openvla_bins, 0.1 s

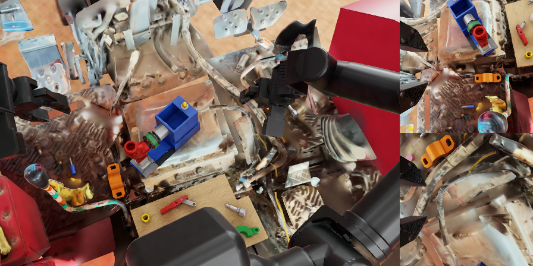R 154 -92 1147, -24 11 96, -96 -19 -22, 46. L -328 -48 880, 20 15 97, -94 30 15, 48. Camera 1167, 0 -44 -90

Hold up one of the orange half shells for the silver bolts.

133 127 134 128 129 121 112 128 128 128 128 128 128 119
